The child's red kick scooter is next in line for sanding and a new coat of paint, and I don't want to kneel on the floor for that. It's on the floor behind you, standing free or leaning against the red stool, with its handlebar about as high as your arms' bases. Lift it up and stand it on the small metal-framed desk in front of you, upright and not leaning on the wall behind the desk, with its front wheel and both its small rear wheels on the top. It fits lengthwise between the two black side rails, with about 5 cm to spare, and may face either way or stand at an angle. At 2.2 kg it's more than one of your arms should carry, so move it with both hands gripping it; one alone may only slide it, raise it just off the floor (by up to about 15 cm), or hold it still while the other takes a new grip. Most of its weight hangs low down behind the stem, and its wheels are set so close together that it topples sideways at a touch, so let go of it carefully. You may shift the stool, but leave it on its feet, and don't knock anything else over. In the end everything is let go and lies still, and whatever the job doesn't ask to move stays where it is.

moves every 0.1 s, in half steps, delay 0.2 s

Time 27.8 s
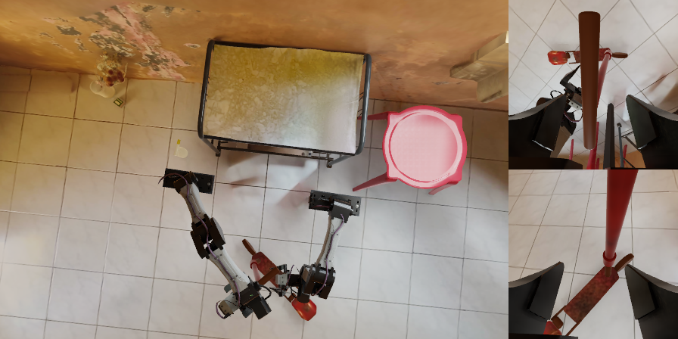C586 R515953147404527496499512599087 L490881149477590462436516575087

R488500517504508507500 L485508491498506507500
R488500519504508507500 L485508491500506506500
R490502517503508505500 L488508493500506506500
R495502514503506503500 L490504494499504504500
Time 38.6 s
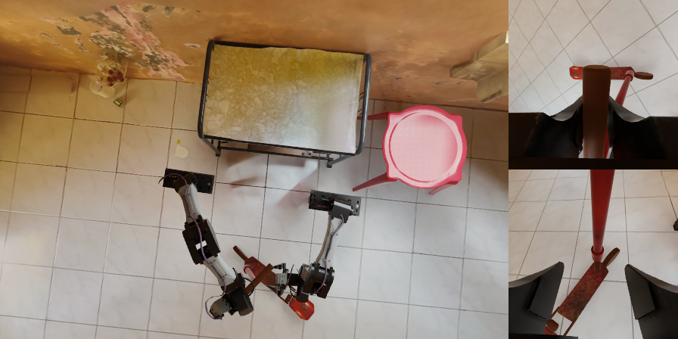C586 R513953149403524500503510599087 L481894135487576437429538560027

L492528527514494507490
L492528527512496507490
L489526523512498507490
L489526521510500506490
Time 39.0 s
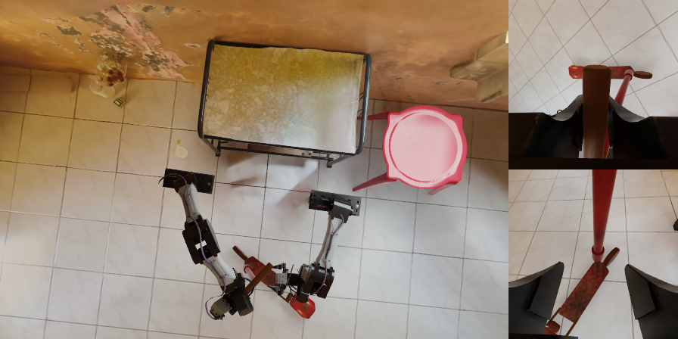C586 R513953149403524500503510599087 L482894135488577437428537558027

L489526521510502506490
L486526520510502506490
L486526520510504506490
L486526520510504506490
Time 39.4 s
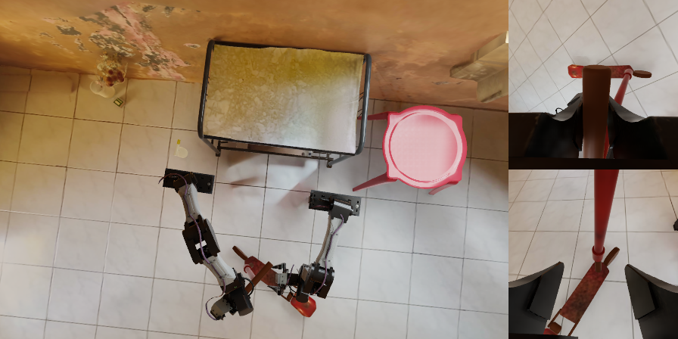C586 R513953149403524500503510599087 L482894136489577438427536557027

L488532536511502510490
L488540550513502511490
L491548577515504517490
L491558595516506521490
L492562607514506523490
L489566612512506524490
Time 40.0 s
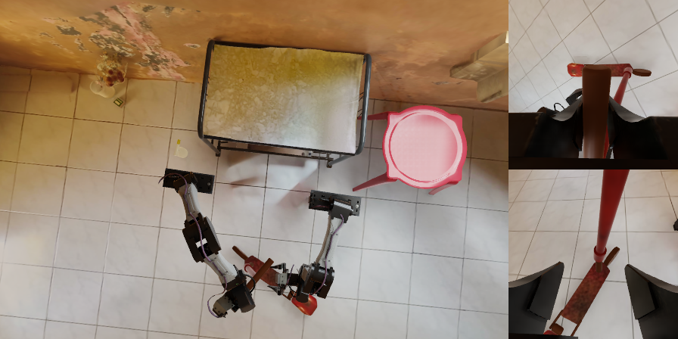C586 R513953149403524500503510599087 L485894141491577437424535554027

L487570613512502524490
L484572609512500524490
L482572608512496524490
L477572607510494522490
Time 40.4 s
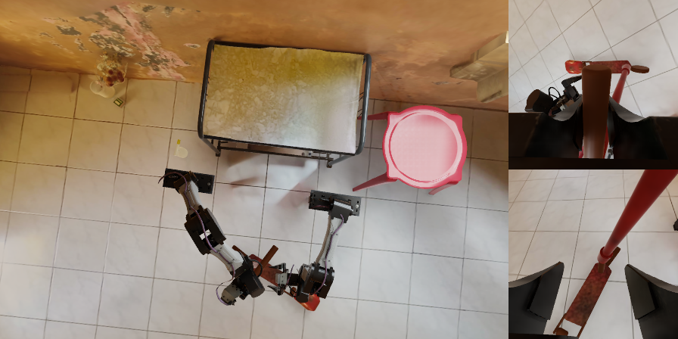C586 R513953149403524500503510599087 L491893152492575434420534549027

L476570607507488521490
L475568605507482521490
L464566596507478519490
L459564583508472516490
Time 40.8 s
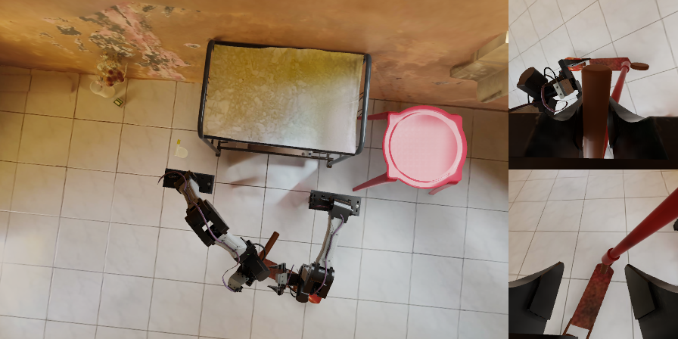C586 R513953149403524500503510599087 L496894165497572431415534539027

L455560565509470512490
L454556553511468510490
L454550528514466507490
L452546508516466506490
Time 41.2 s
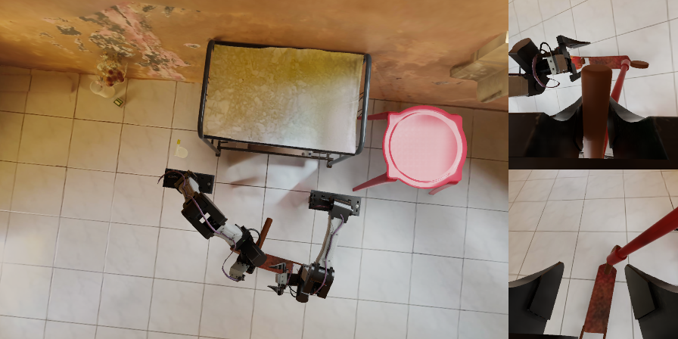C586 R513953149403524500503510599087 L496895176511570430408534520027

L457544476522470507490
L466542457526474506490
L479542441529484507490
L491542430529494507490
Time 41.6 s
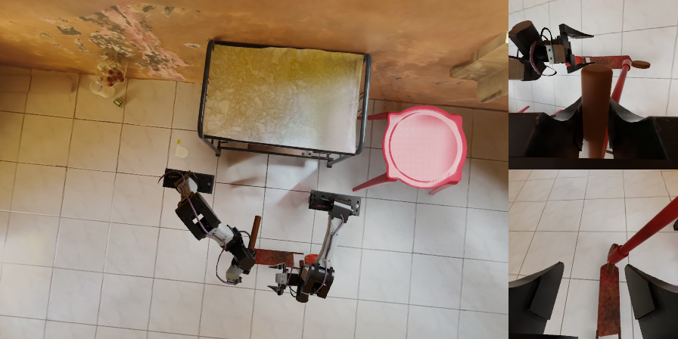C586 R513953149403524500503510599087 L492895172524573436406535505026

L499544430529504509490
L506544433529508509490
L506546434529514509490
L511548435527518510490
